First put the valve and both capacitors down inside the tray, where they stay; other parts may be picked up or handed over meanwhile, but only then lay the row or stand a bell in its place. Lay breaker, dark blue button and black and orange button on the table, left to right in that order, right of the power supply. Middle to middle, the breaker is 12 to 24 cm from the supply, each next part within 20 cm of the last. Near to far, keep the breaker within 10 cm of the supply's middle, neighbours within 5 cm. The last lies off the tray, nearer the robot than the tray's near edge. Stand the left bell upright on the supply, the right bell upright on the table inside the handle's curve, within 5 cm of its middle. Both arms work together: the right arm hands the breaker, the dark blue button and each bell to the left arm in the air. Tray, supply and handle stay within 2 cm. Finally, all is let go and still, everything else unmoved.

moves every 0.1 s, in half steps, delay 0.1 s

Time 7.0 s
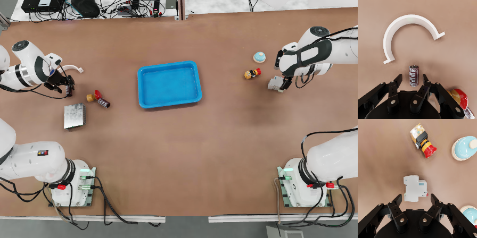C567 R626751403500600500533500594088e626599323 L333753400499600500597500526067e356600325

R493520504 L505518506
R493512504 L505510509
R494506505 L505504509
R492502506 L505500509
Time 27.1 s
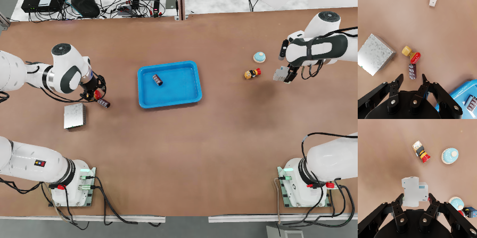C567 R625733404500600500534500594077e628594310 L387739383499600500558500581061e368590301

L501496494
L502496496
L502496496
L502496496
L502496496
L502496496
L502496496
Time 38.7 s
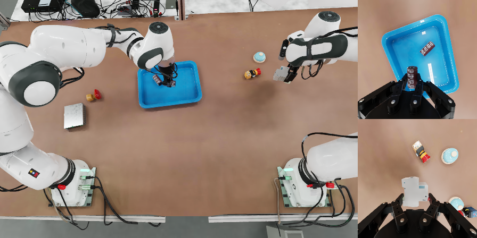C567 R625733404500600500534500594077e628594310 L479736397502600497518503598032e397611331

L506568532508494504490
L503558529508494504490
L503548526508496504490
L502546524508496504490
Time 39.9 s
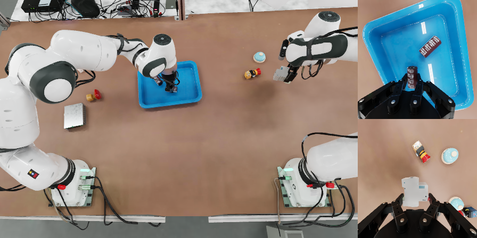C567 R625733404500600500534500594077e628594310 L480751398501600497517503599032e402619337

L502526524508496504490
L501522523507496505490
L501520523507496505490
L501518523507496505490
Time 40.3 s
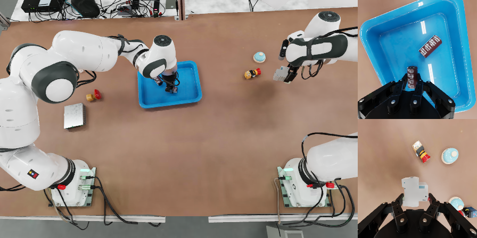C567 R625733404500600500534500594077e628594310 L480752398501600497517503599032e402619337

L501518523507496505490
L500518521507496505490
L500520521507498505490
L500520521507498505490
L500520521507498505490
L500520521505496503490
L500518521505496503490
L501518517505498503490
L500514516505498503490
L502512514505498503490
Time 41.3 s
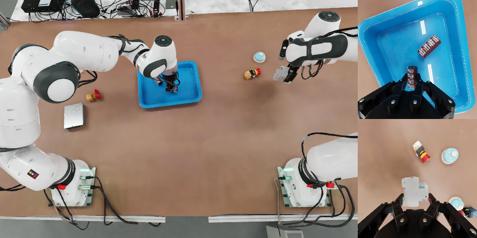C567 R625733404500600500534500594077e628594310 L480753399501600498517502599032e402620337

L502510514504498502490
L502510514
L500512513
L500512513
L500512513
L500512513
L500512513
L500512513
L499510511
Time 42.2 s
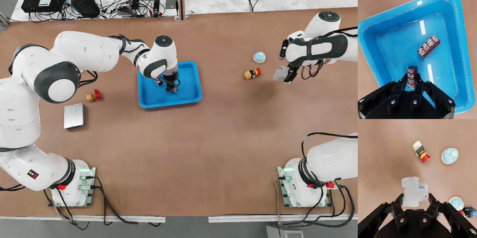C567 R625733404500600500534500594077e628594310 L480753400501600498517502599032e403620338

L499510508
L499510506
L500510503
L500510503
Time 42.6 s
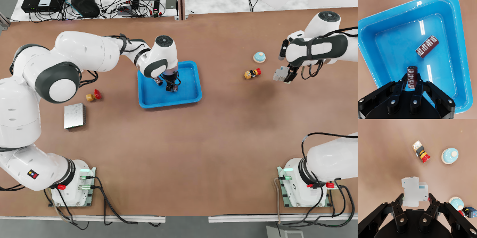C567 R625733404500600500534500594077e628594310 L480753401500600499516501599032e403621338

L500510503
L500510503
L498510501
L498510501
L498508501
L498508501
L498508501
L498508501500498500523
L498508501500498500523
L498508501500500500523
L500506500500500500515
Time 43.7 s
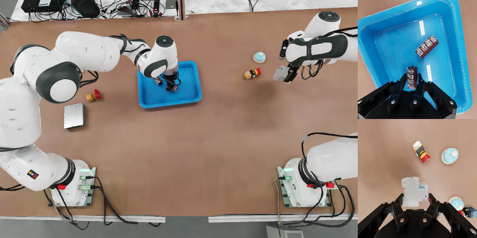C567 R625733404500600500534500594077e628594310 L480754401500600500516500599045e403621338

hold
L503488497
L502484499
L502482499
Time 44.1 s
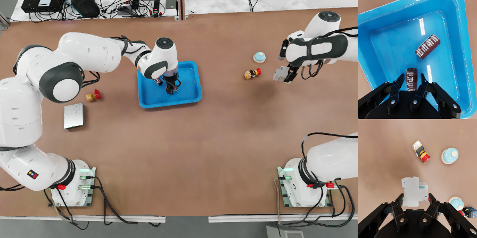C567 R625733404500600500534500594077e628594310 L480757401500600499516501599055e404623339

L502482499
L500484497
L500484497
L500484497
L500476497
L500468497
L500444497
L498420494
L494390490
L489366483498498501500
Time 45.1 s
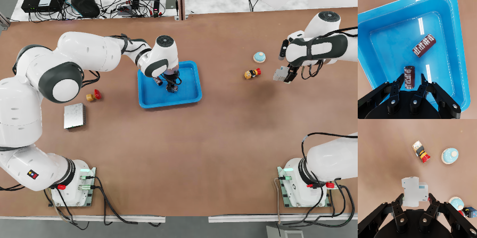C567 R625733404500600500534500594077e628594310 L481753403501600501515499599055e403622338

L476358478497496503500
L464360473496492501500
L441378466494490499500
L420396460493490498500
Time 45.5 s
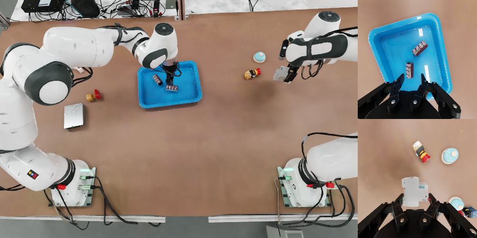C567 R625733404500600500534500594077e628594310 L480737405499600503514497599055e400615333

L397420455493490498506
L384434451492490499506
L390446449492494499506
L390456449493494498500
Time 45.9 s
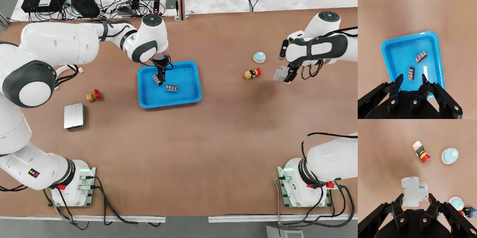C567 R625733404500600500534500594077e628594310 L470728405499600503507498600061e394607328

L388464450495494497500
L385468450496494498500
L410472455497496497500
L410474455497496497506
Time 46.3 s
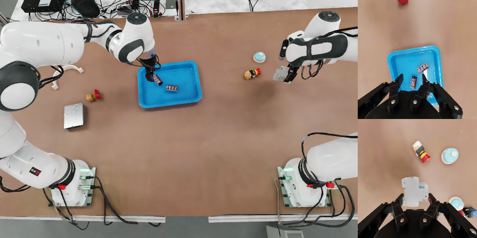C567 R625733404500600500534500594077e628594310 L456726403498600501503499600061e388602323

L407476455498494494506
L397480455498494494505
L413480458498496494500
L409478456498496494500
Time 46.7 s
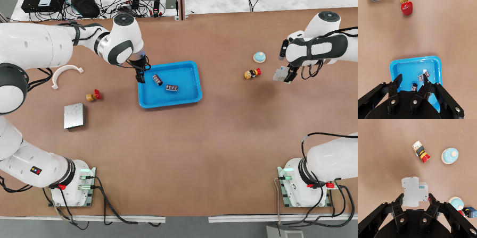C567 R625733404500600500534500594077e628594310 L444725402498600501499499600066e383598318

L406478456498494494500
L396478454499492496500
L414478457499494496500
L413478455499494496500
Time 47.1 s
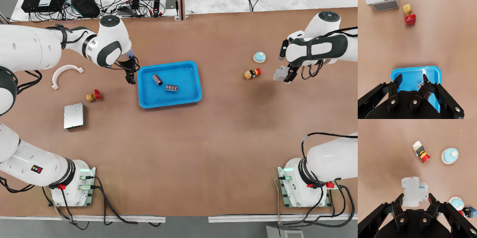C567 R625733404500600500534500594077e628594310 L432725400498600501494499600066e379596314

L410480455499494496500
L400482456498492494500
L417482457498494494500
L414482457501494494500
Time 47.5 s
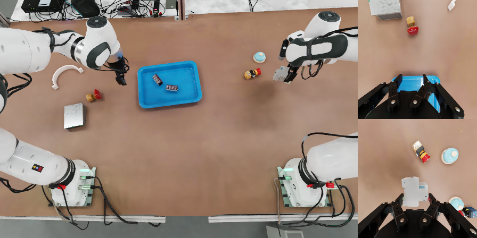C567 R625733404500600500534500594077e628594310 L420725399497600500490500599066e376593310

L413482455501494494500
L403484453501494494500
L422484456501496494500
L419486456501494494500
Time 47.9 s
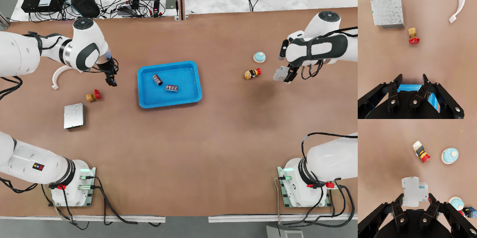C567 R625733404500600500534500594077e628594310 L408725398497600500485499599066e372592306

L416488456499494493500
L407492455499492493500
L424492456499496493500
L424496456501494494500
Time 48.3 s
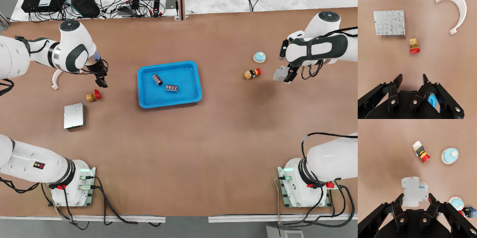C567 R625733404500600500534500594077e628594310 L396726397497600500481500598066e370591303

L423498455501494494500
L419502456501494494500
L412508457501494494500
L414512457502496493500
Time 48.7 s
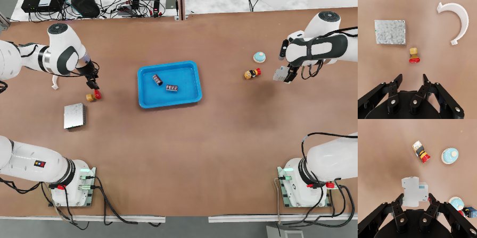C567 R625733404500600500534500594077e628594310 L384728395498600499477500597066e367591302

L431510458503496495500
L445512460
L458512462
L465510464502500496500
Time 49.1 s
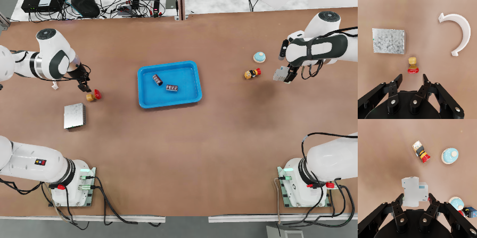C567 R625733404500600500534500594077e628594310 L374732394498600500474500596066e366591302

L472508466
L477510470
L481510471499500496500
L483512473
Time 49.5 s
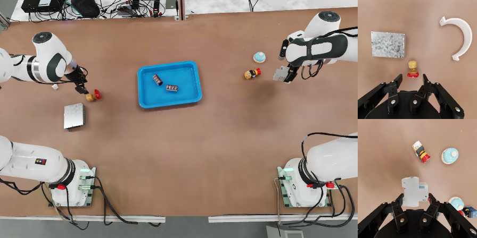C567 R625733404500600500534500594077e628594310 L370734393498600501472499596066e365591302

L484514474
L485514476
L488516476
L491516476
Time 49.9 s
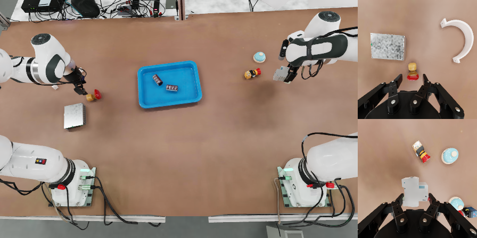C567 R625733404500600500534500594077e628594310 L368735392498600500472499596066e365591303

L494512477
L494508477
L496504477
L496502477
